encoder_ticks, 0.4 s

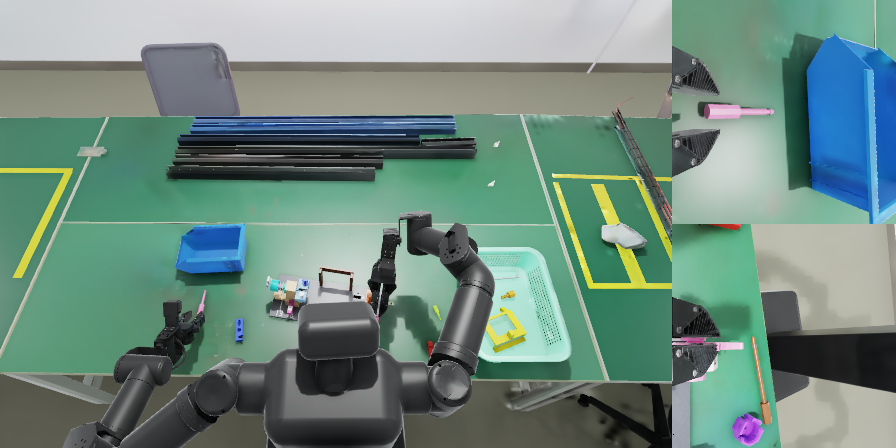R joints 86 -154 -44 -67 -42 -60 81, 298 -126 147, -70 11 -71, 16 99 0, 7. L joints 61 52 32 -117 59 21 3, 313 484 54, 70 -1 -71, -1 -100 0, 33. Camera -161 -12 1384, 54 1 -84, 1 -100 -1
3029,301,1544,1288,1566,1369,2966,7,2744,2638,2414,712,2720,2292,2087,33

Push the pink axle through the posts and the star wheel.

3029,301,1544,1288,1566,1369,2966,0,2733,2642,2404,719,2720,2289,2091,34
